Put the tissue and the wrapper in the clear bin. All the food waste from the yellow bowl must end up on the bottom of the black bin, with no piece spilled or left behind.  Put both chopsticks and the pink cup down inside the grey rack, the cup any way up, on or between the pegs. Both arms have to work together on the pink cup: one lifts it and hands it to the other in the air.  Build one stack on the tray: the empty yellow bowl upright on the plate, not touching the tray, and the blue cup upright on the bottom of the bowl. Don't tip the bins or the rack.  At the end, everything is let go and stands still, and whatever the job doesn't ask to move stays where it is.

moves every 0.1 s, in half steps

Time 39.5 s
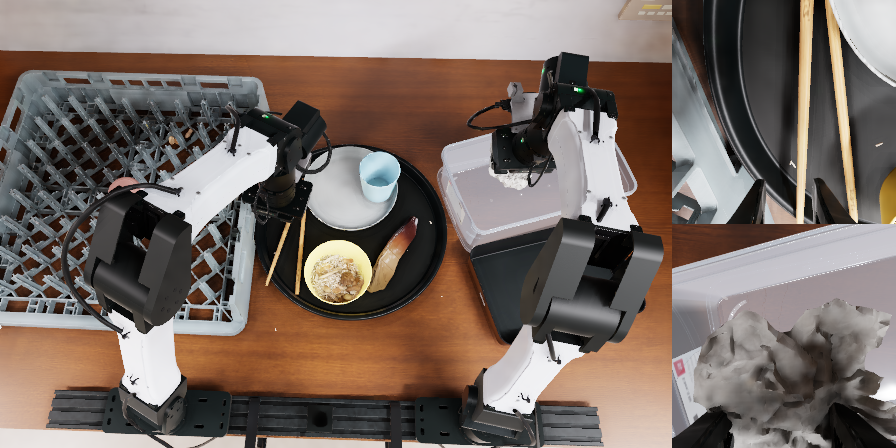C566 R567691362494596528600505506046 L469706344492600501596508473024

R506500499501506506500 L503518494496500504500
R506500501501504506500 L501518492496500504500
R506500501501504506500 L503518494496500504500
R506500501501504506500 L503518494496500504500
R506500501500504504500 L503516494496500504500
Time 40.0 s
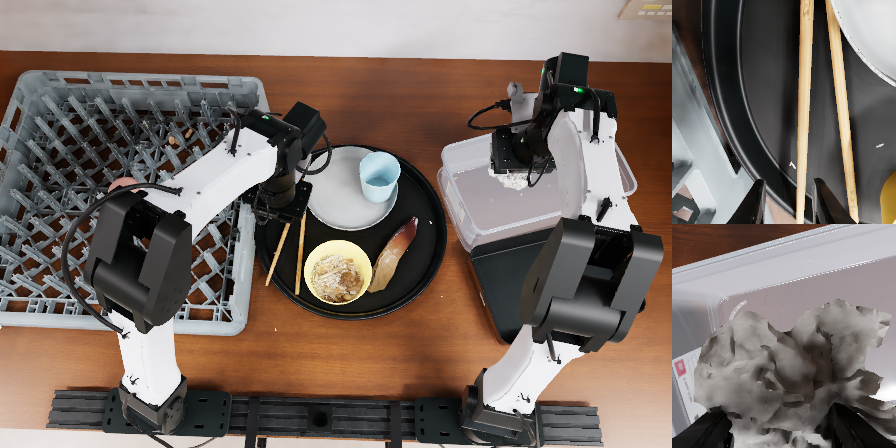C566 R567691362493596528600505505046 L469707344492600501596508473024

R506500501500504504500 L503516494496500504500
R506500501 L503516494496500504500
R504498502 L503516494496500504500
R504498502 L503516494496500504500
R504498502 L501514494
R504498502 L502510496
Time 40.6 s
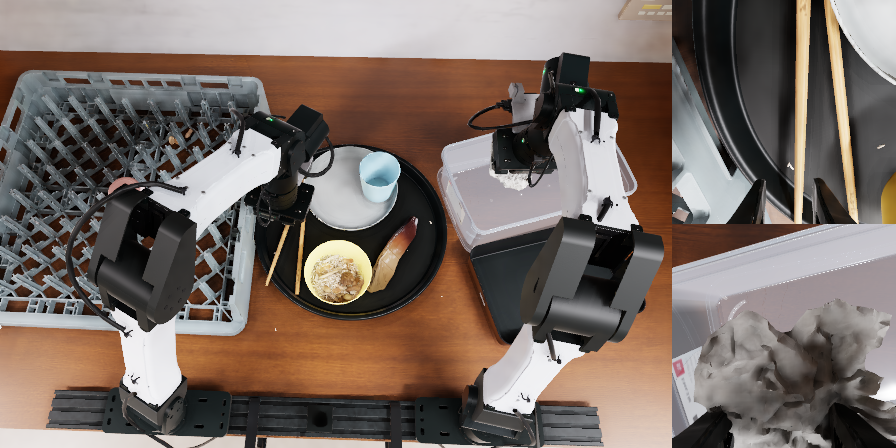C566 R568691362493596528600506505046 L470708343490600500596509473024

R504498502 L500504498
R504498502
hold
hold
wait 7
R500504502502500500490 L500506500
